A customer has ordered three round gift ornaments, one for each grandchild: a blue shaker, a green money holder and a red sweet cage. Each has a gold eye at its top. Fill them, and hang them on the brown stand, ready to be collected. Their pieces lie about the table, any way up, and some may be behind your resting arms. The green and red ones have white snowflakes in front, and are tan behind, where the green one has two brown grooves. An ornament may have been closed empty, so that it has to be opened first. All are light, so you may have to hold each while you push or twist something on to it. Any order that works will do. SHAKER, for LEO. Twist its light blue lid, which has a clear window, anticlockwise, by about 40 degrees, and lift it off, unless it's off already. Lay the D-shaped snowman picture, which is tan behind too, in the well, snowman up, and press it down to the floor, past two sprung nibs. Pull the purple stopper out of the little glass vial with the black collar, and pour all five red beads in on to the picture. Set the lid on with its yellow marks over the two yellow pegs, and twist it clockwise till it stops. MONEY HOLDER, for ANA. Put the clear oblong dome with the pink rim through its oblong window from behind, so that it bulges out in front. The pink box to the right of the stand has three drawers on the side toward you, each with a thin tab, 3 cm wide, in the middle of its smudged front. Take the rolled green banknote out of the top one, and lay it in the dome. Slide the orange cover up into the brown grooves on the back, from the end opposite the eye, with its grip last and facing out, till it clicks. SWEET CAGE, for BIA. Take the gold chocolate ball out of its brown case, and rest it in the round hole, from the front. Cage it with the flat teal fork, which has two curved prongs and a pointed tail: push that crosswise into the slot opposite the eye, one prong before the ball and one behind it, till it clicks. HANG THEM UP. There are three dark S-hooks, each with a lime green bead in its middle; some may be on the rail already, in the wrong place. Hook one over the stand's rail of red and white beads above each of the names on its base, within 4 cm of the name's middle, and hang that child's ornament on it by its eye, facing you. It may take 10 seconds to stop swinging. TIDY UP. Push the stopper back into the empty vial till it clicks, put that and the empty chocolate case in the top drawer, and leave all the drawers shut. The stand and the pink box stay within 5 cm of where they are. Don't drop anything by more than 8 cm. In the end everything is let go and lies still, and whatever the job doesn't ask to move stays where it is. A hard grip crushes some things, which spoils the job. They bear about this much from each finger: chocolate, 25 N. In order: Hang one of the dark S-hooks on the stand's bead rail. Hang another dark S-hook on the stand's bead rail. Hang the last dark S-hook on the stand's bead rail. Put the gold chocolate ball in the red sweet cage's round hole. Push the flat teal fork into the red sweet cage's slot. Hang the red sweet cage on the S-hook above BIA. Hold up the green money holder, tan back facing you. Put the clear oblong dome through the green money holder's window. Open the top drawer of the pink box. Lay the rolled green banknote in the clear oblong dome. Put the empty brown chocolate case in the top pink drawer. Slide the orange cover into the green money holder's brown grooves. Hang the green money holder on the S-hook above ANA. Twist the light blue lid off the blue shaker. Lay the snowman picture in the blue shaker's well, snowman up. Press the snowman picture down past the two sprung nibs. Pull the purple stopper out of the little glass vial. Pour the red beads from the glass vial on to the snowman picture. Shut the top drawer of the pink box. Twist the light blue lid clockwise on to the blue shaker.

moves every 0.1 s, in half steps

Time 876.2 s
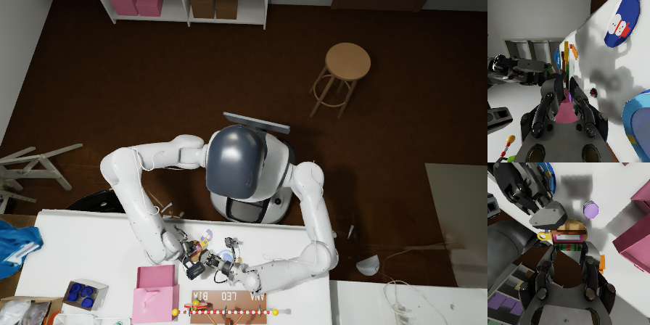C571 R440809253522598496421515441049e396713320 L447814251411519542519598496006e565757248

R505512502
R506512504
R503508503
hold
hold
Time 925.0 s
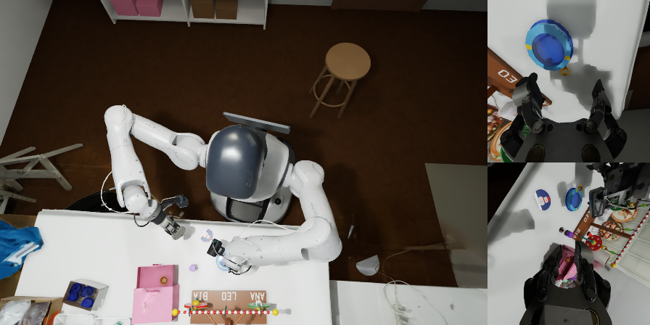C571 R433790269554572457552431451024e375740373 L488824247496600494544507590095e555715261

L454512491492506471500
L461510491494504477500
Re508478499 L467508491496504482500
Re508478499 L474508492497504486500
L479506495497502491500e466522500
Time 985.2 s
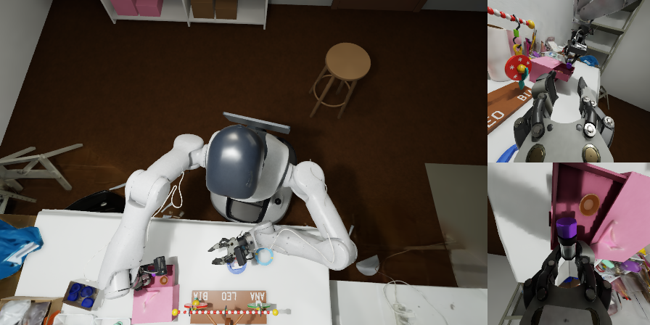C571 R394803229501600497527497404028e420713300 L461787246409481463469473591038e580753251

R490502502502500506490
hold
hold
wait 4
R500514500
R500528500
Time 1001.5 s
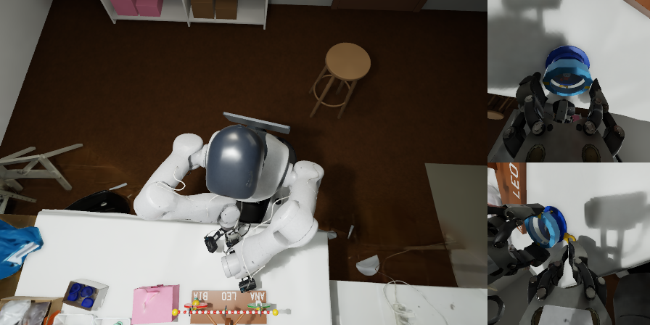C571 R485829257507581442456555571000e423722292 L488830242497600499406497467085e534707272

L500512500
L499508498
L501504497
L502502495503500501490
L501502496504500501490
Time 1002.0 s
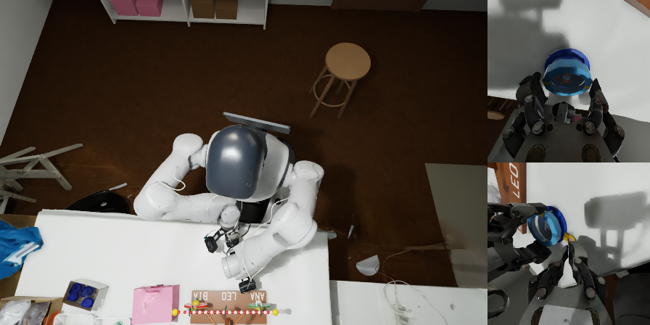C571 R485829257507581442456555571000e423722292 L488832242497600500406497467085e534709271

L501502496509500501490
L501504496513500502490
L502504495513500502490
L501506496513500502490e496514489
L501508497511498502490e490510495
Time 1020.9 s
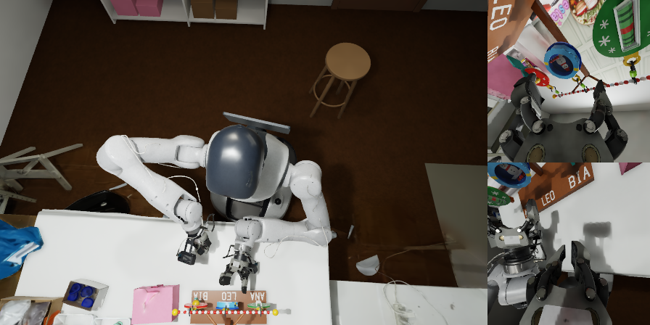C571 R456806251521577440412542523020e390713330 L485800214476498403578440482099e579810276

R500500500500500500540 L545480543e541522553
R500500500500500500530 L529488528e525530557
R500500500500500500517 L529496521
R500500500500500500506 L527492522
L525492521e519514540
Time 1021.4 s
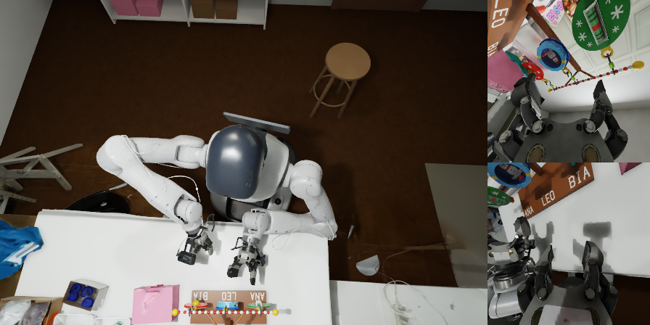C571 R456806251521577440412542523059e390713330 L492796221475498403578440481099e586813285

L519494519e514518544
L518498515
L513496512
L512496509
L509496507e505512530
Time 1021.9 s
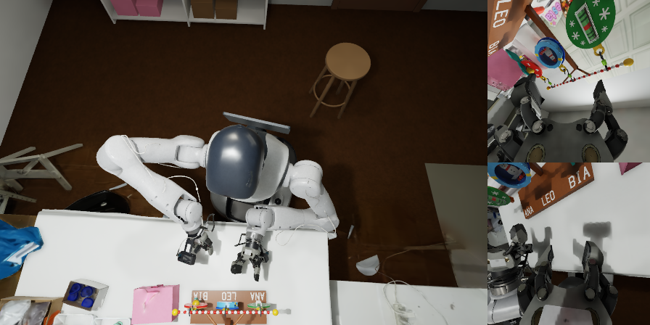C571 R456806251521577440412542523059e390713330 L496794224475498403578440481099e589814291

L509496507e502514535
L512500509
L509498507
L506498504
Le500504511
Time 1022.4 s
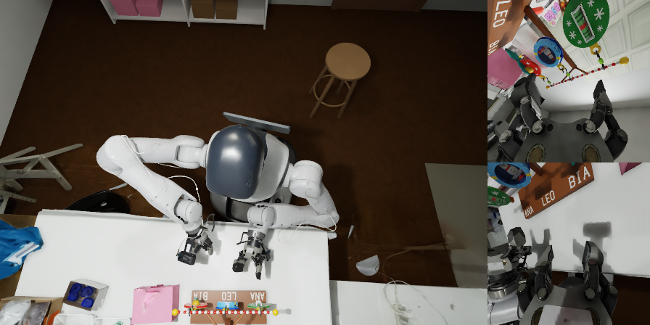C571 R456806251521577440412542523059e390713330 L498794226476499403578440481099e590816296

Le499504509
hold
hold
hold
hold
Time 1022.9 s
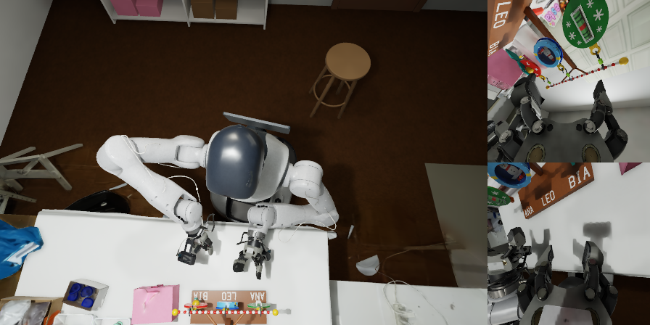C571 R456806251521577440412542523059e390713330 L498794226476499403578440481099e590816297

hold
hold
hold
hold
hold
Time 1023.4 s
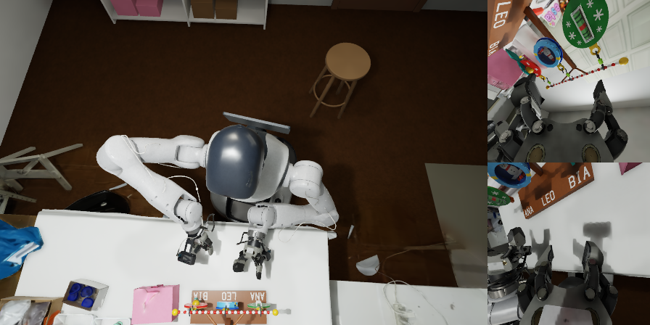C571 R456806251521577440412542523059e390713330 L498794226476499403578440481099e590816297

hold
hold
hold
hold
hold
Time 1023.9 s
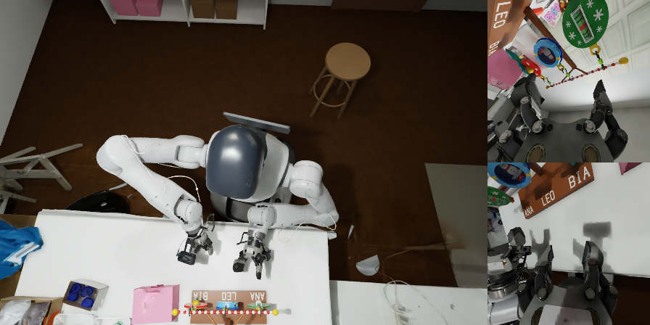C571 R456806251521577440412542523059e390713330 L498794226476499403578440481099e590816297

done
